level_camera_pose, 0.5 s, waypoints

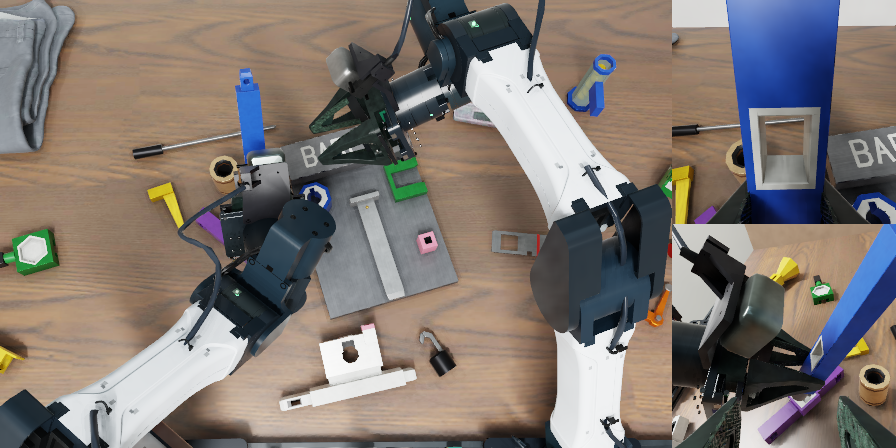R -13 675 333, -90 32 -30, -23 23 94, 45. L -98 762 315, -20 44 87, 98 9 18, 26. Camera 925, 0 95 33, 100 0 0
R497669333410532470477523594045 L475690329480544587598509518026

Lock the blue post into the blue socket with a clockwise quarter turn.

R497669333410532470477523594044 L484687325477529593597498525000
